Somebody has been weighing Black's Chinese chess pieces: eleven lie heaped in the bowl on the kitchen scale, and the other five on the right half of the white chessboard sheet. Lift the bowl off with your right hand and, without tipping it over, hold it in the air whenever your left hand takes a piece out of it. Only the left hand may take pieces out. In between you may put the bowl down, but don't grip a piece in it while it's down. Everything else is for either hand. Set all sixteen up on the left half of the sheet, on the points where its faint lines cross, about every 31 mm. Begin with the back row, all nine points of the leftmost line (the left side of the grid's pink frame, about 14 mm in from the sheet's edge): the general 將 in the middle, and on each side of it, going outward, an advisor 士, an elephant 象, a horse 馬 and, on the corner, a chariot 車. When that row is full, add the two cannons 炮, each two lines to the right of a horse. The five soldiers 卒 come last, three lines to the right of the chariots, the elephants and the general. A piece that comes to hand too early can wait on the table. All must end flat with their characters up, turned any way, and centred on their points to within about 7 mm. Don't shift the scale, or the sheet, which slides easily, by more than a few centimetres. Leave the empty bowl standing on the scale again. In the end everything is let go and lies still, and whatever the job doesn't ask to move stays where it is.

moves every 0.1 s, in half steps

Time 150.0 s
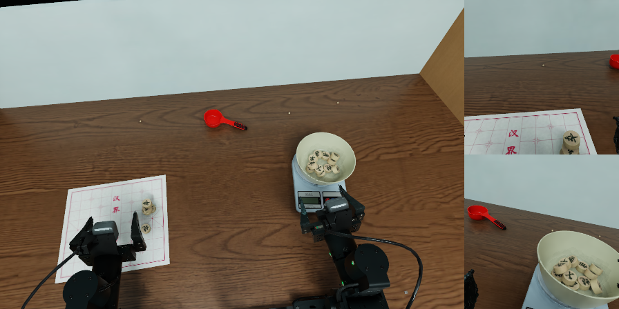C560 R546656313481507598595478520093 L424658301486515598599509513091

R517504514489502505460 L499500508486500497478
R533510527479506510460 L499498514471498493478
R544512539466506515460 L498488520461498492489
R542492542468502521479 L498466524465496490500
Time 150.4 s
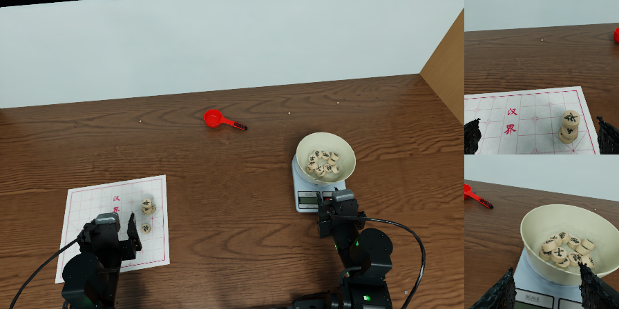C560 R553663317488524596597484516038 L424662302486536592599509511070

R542474546474502523490 L497464526469496489500
R541476550474500523500 L497468528467494489500
R543476553474502523500 L497468528467494489500
R545480553472502521500 L497466532467494489500
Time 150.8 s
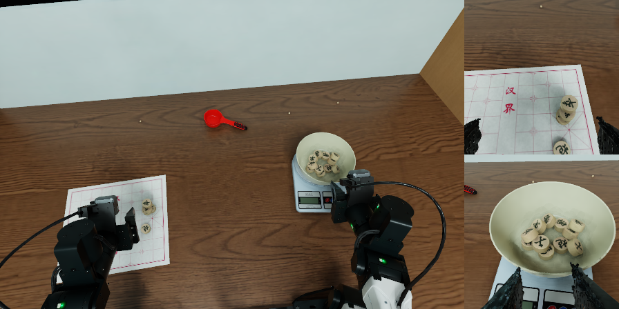C560 R561664324489541590599497513033 L424662305487556582599507511070

R549480555474504521500 L497466532469494491500
R553480558474504519500 L497468534469494491500
R554482558474506517500 L497468534469494489500
R556480560474506516500 L498468536469494489500
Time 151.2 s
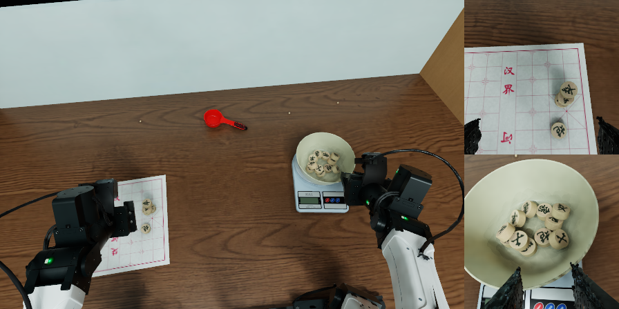C560 R571668331486563577599515506033 L423661308489578561599505512070

R556484560477506514500 L498468536471496489500
R553488558479506512500 L499472534475496489500
R541488550485504509500 L499472532483496492500
R530492543493502505500 L499476528487494493500
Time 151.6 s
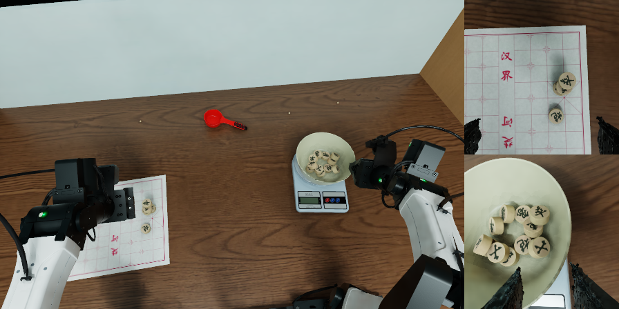C560 R577669338484573567597523499033 L423659310491588546599504512070

R524498537498502502500 L497478526489494493500
R519502532498502502500 L498480524491494493500
R517500530 L498482524493496493500
R517496528500502500500 L498482522495496493500
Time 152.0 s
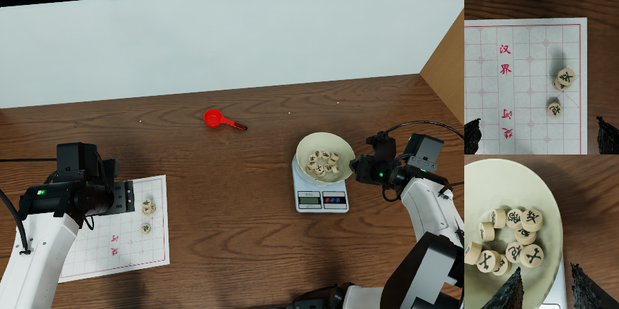C560 R579672341482575563597525498033 L423659312492593537599503512070

R516494526 L498484520497496494500
R516490524 L498484522489494493500
R512486519 L497484526479494492500
R512484519 L495484532481494492500
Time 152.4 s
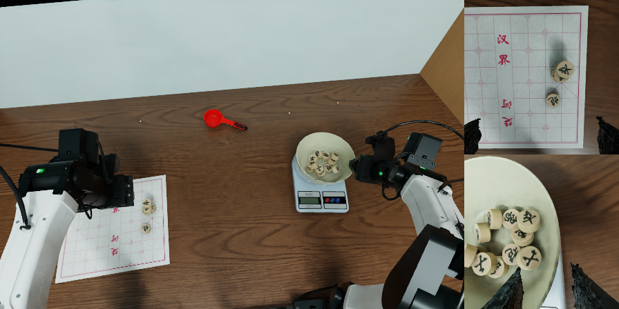C560 R579674342482576562597525498033 L424658313494596527599502513070

R512482519504504496500 L495486528491494493500
R512482519 L496486520500494496500
R514482520504504498500 L499486514504496496500
R511486515 L497488514504496496500
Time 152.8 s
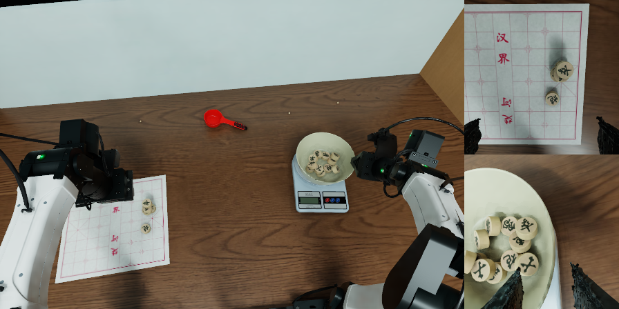C560 R581672343483575563597524497033 L423657315495598521599502513070

R505494509 L497488512504496496500
R502498504 L497490512504496496500
L499492510
L499496506
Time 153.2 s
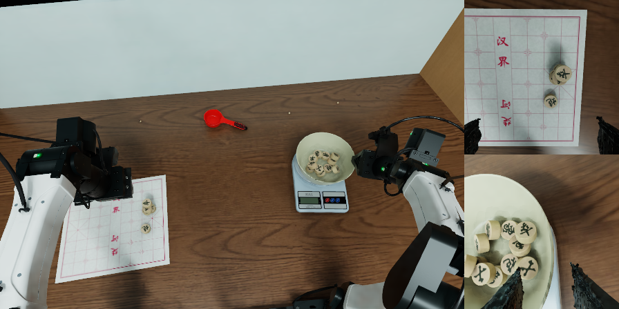C560 R581672344483575564597525496033 L423656316496597523599500514070

L500498504
hold
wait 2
R499508510502498500500
R500518520504498502500
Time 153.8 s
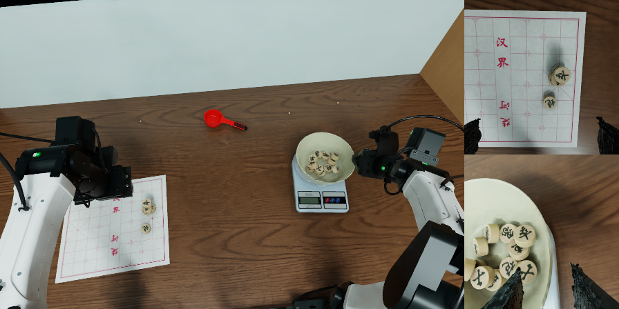C560 R582672346484574565597524497033 L423656316497597523599500515070

R498526520
R492526517
R488522515
R484520515
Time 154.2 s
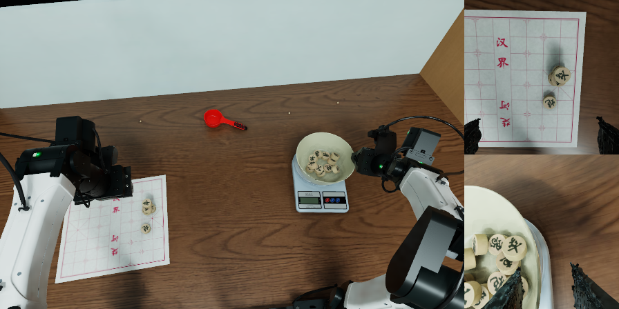C560 R583676349484574565597525496033 L423656316497597523599500515070

R482518514
R483518512
R485516513
R485516511
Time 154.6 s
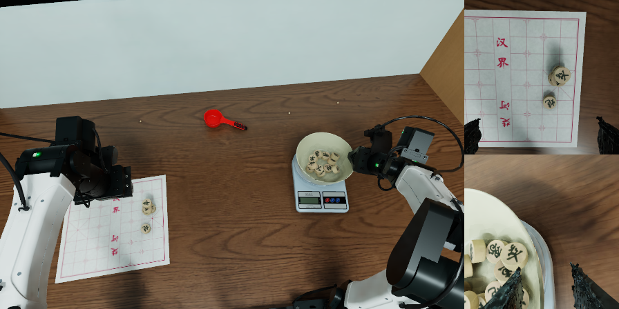C560 R582679351483574565597525496033 L423656316497597523599500515070

R485514509
R487514509
R487514511
R487514509
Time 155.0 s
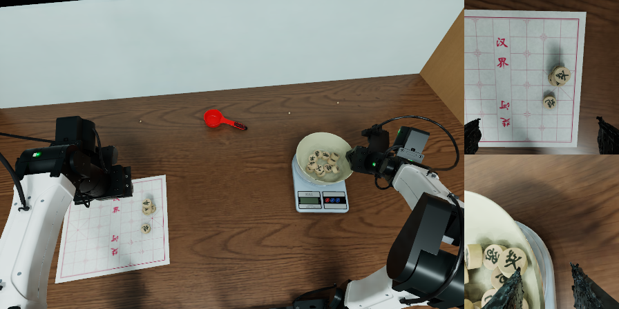C560 R581681353483574565597526496033 L423656316497597523599500515070

R487510505
R490504503
R490502503
R490502501
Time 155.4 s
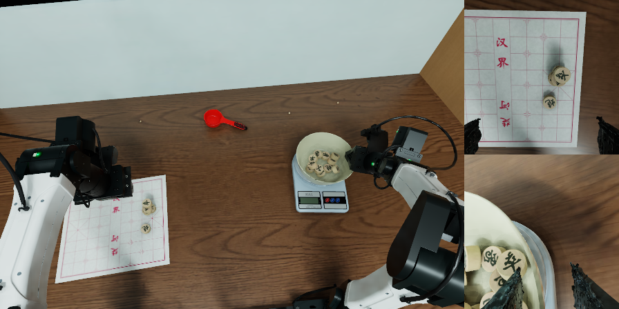C560 R581681353483574565597526496033 L423656316497597523599500515070

R490502501
R492502501
R494502499
hold
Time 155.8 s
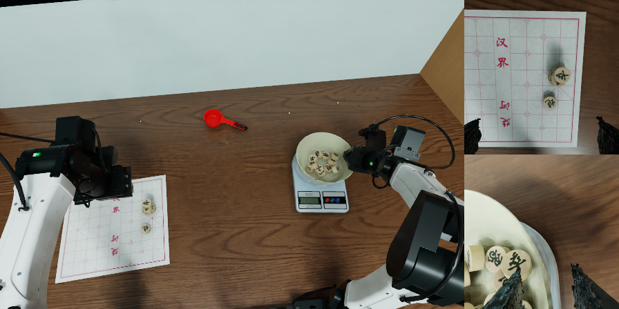C560 R580681353482574565597526497033 L423656316497597523599500515070

hold
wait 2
R500502498500500500495
R500502500500500500495
R500502500500500500495
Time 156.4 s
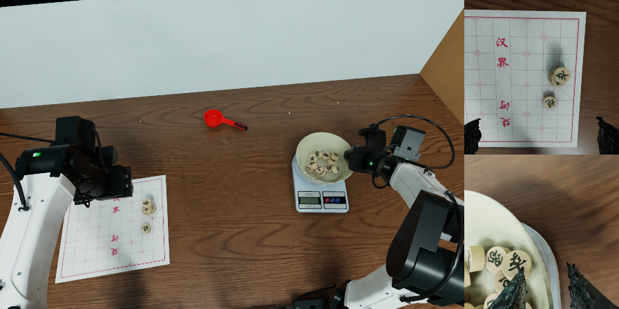C560 R580681353482574565597526497028 L423656316497597523599500515070

R500502498500500502495
R500502498500500502495
R498502498500500502495
R498502498500500502495
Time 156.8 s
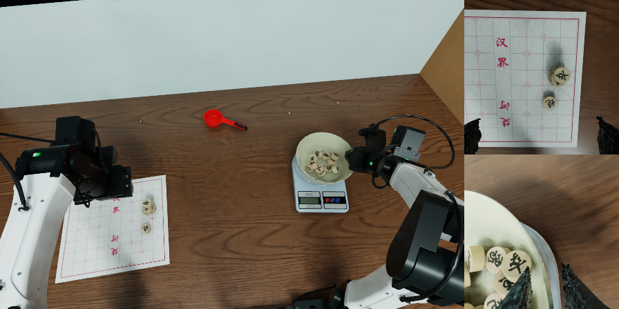C560 R580681353482574565597526497021 L423656316497597523599500515070

R498502498500500502495
R498502498500500500495
R498502498500500500495
R498504498500500500495
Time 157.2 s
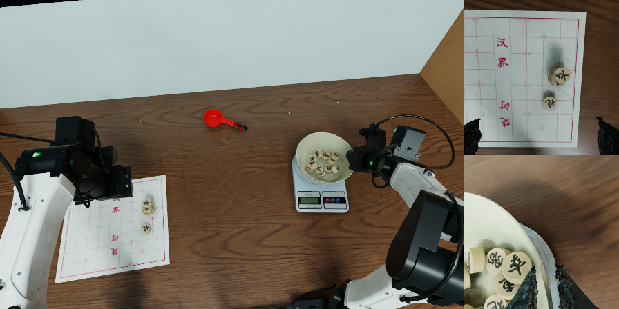C560 R580681354483573566597526497014 L423656316497597523599500515070

R498504496498500502495
R498504496498500502495
R498504496498500500495
R500504496498500500495
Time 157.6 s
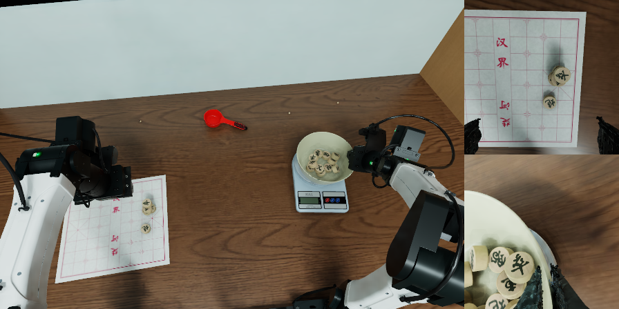C560 R580681354482573566597526497008 L423656316497597523599500515070

R500504496498500500495
R500504496498500500495
R500504496498500500508
R500504496
R500504496
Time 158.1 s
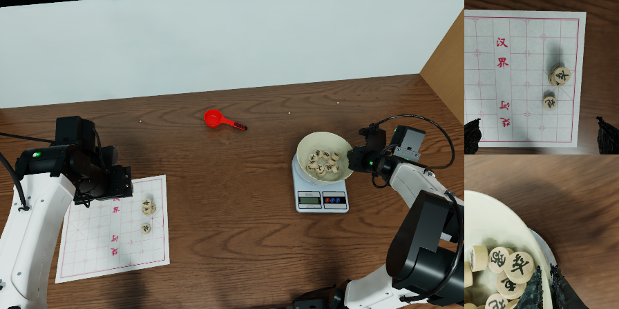C560 R580681354482573566597526497008 L423656316497597523599500515070

R500504496
R500504496
R500504496
R500504496
R500504498
R500504498
R500504498
R500504498
R500504498
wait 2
R500502498500500500490
hold
R500502498
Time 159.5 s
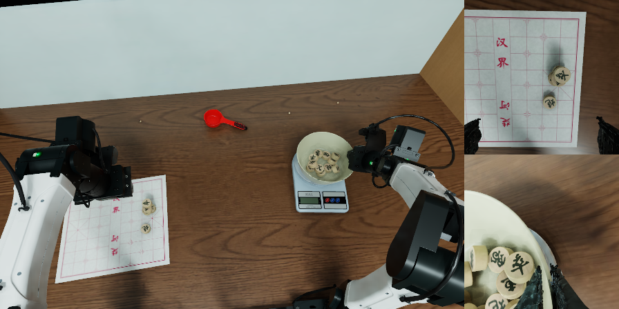C560 R580681354482573566597526497008 L423656316497597523599500515070

hold
R498504498
R502488502502500498493
R503474506506500499493
R505460511508500497493
R507444515511500495494
R499438510508500497494
R493432509508500497494
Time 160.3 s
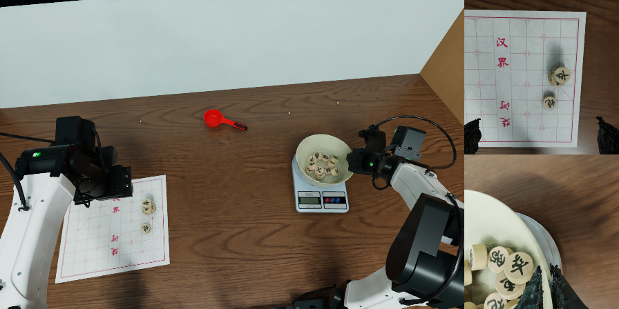C560 R579681351481576562596527496008 L423656316497597523599500515070

R475436510511500495494
R456438514515500495494
R433442509519500496494
R421448502518502500494
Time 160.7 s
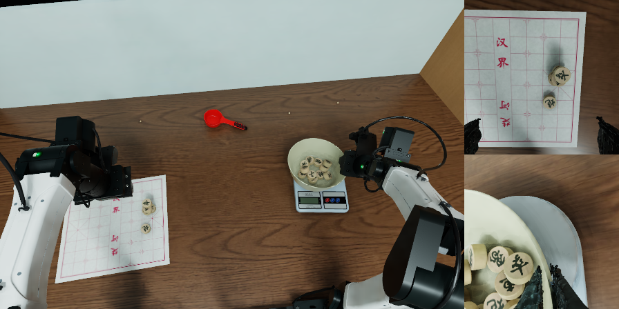C560 R571680348482578560597525497008 L423656316497597523599500515070

R445448509518504500494
R445450509516506502494
R439452508518508502494
R439452508516506502494
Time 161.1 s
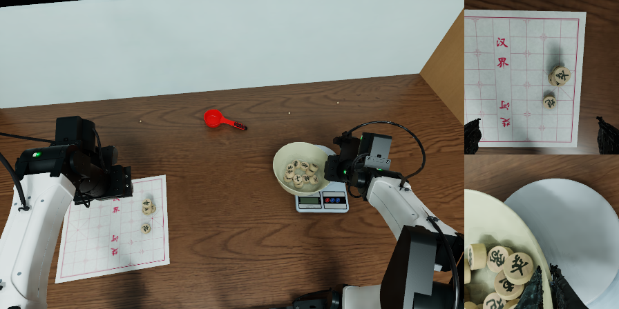C560 R562680345483578560597524497008 L423656316497597523599500515070

R435454506516506504494
R433456505516508502494
R437458504516506504494
R435458504516506506494
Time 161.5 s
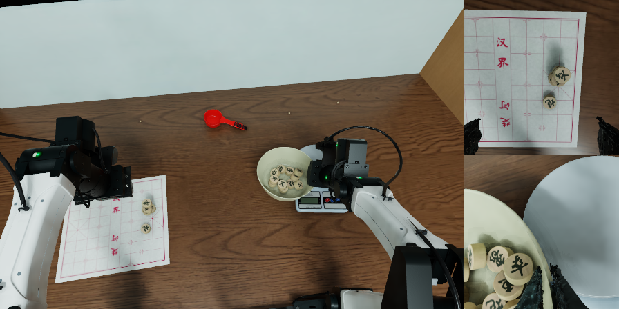C560 R550681341483579559597523498008 L423656316497597523599500515070

R433458503516508506494
R439450510519508506494
R435448512521508506494
R431450511519510506494
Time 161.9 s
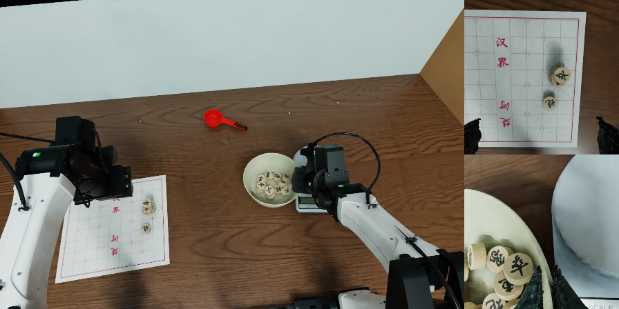C560 R539682337484579559598521498008 L423656316497597523599500515070

R438450512519510508494
R435450510519510508494
R429450509519512508494
R435448512519510510494
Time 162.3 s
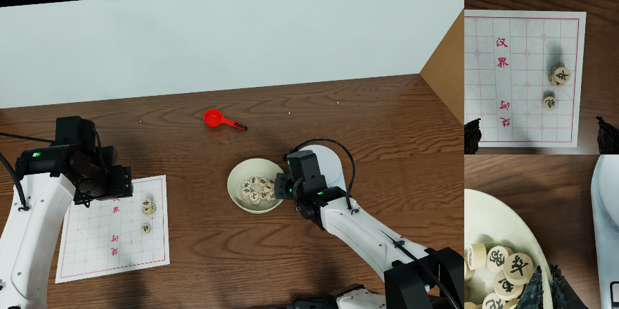C560 R528683334484580559598520499008 L423656316497597523599500515070

R433450511519512512494
R427452509519512512494
R431454511517510512494
R428458513517512512494
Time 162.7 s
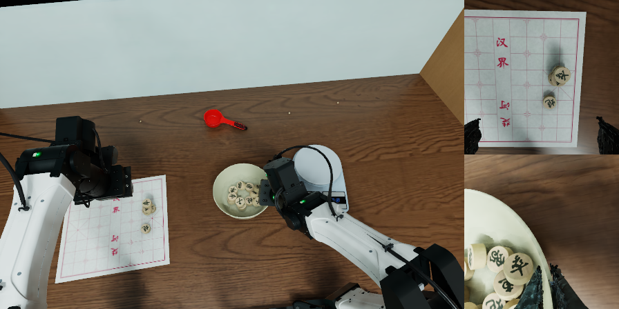C560 R519684330485579559598519499008 L423656316497597523599500515070

R420456514517512512494
R424450518517510514494
R419442524518512516494
R419438526520512518494
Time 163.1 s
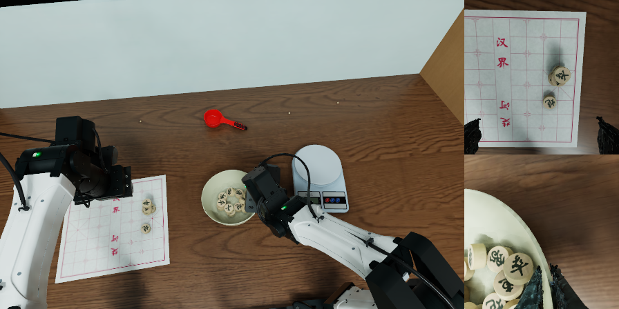C560 R510686326487580559599517499008 L423656316497597523599500515070

R413440521520510518494
R435442526518510518494
R441440528518512518494
R443440528516510518494
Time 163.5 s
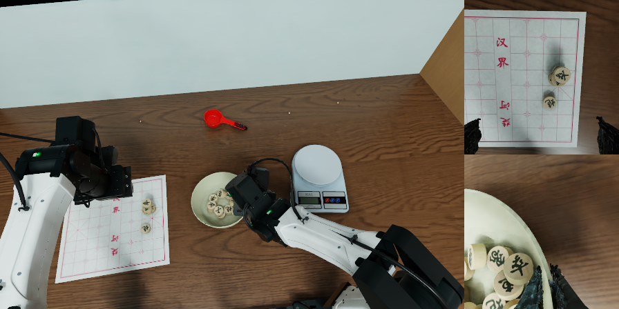C560 R504686325488579560599517497008 L423656316497597523599500515070

R437442526516508518494
R441442526516508518494
R445442527516508518494
R447442527516508518494
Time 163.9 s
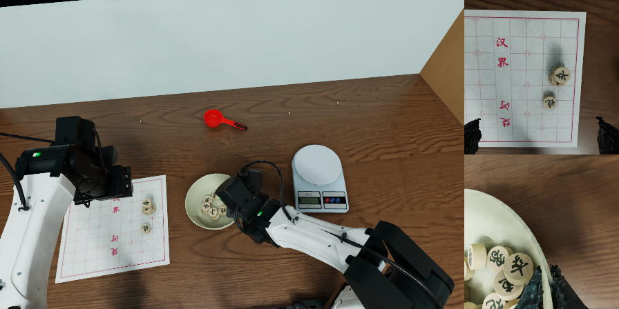C560 R500687324489579560599516497008 L423656316497597523599500515070

R447440529516506518494
R447442527516506518494
R449442527516506518494
R453442527516506518494
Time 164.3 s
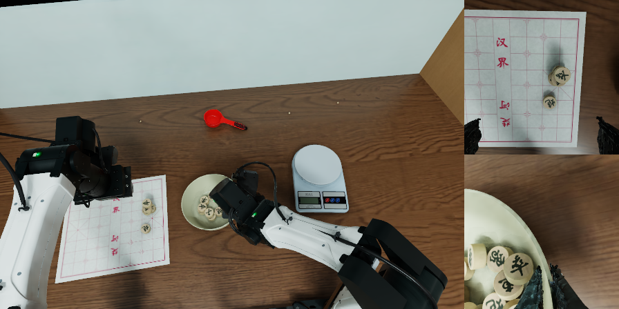C560 R498687323489579560599516496008 L423656316497597523599500515070

R459442530516506518494
R461442530516506518494
R461442528514504518494
R461442528514504518494
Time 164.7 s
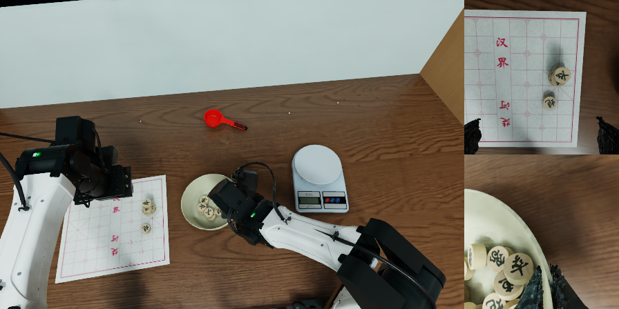C560 R497686324490579561599516496008 L423656316497597523599500515070

R461442528514504518494
R467450525513504515494
R480466516509502511494
R489480509505502507494
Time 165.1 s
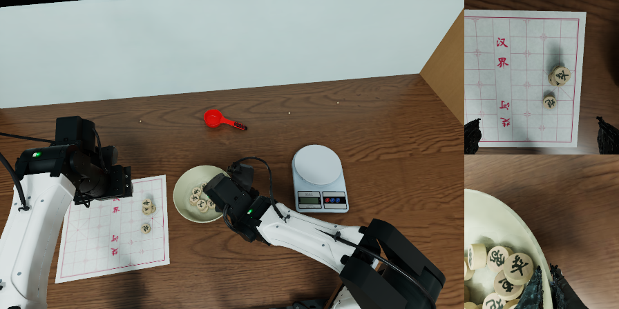C560 R493681327486575564597522495008 L423656316497597523599500515070

R496486504
R496488504
R498492502
R498492500
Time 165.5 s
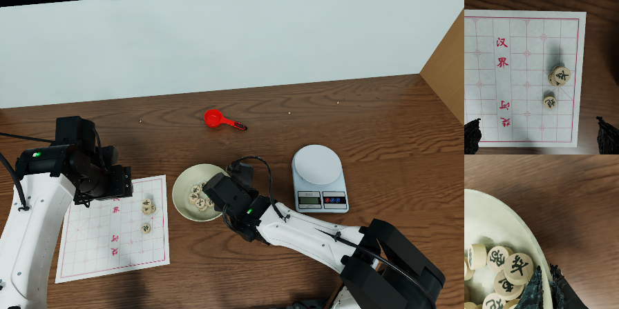C560 R493680327486575565597523495008 L423656316497597523599500515070

R498494500
R498494500
R500494500
R500494500
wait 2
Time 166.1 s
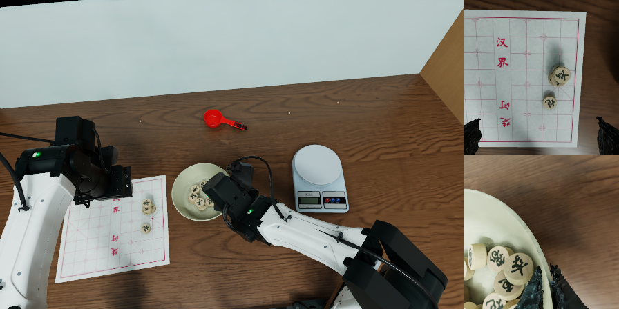C560 R492679327485574565597524495008 L423656316497597523599500515070

hold
hold
L518500506500516498468
L535500510502530496468
L551500515504544496485
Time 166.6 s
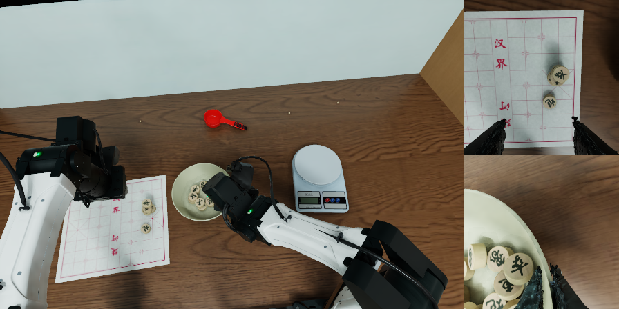C560 R492679327485574565597524495008 L424656316498597523600500509038

L560498518507552495500
L564498521507556493500
L564498521507556491500
L566498523507558491500
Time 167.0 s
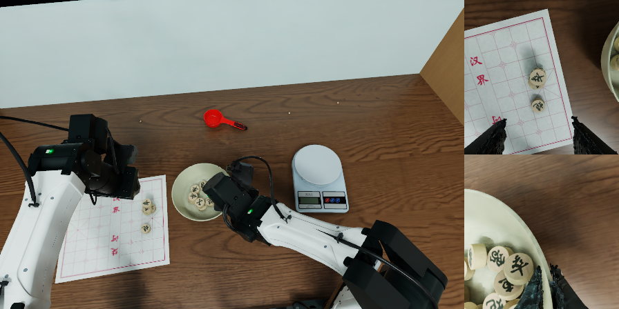C560 R492679327485574565597524495008 L432656318507597524599497485038

L568496523509558491500
L570494523509558491500
L570494521509558491500
L570494521509560491500
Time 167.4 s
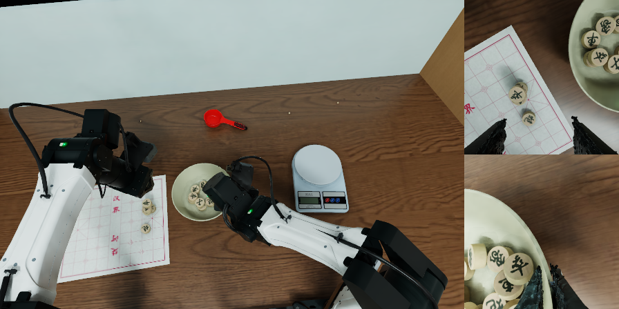C560 R492679327485574565597524495008 L441656321516596523591495459038

L570496519509560489500
L570496519509560489500
L571494517509558489500
L571494517509558489500
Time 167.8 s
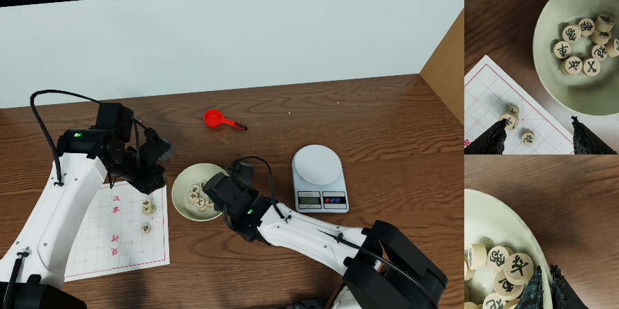C560 R492679327485574565597524495008 L449656325525594521577493437038

L571494513509558489500
L571496511507560489500
L571496509507560489500
L569504509507558489500
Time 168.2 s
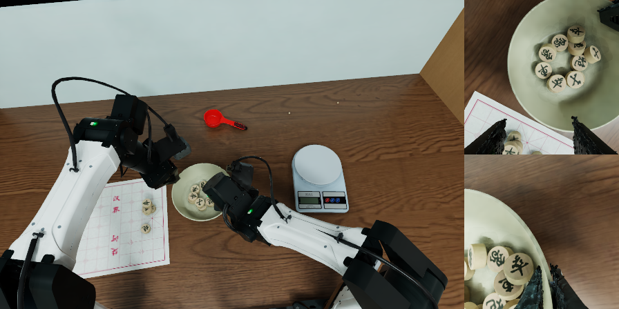C560 R492679327485574565597524495008 L457656327533593517560493420038

L564508506507552491500
L556510502505544490500
L542514500503530492500
L532516497501520492500
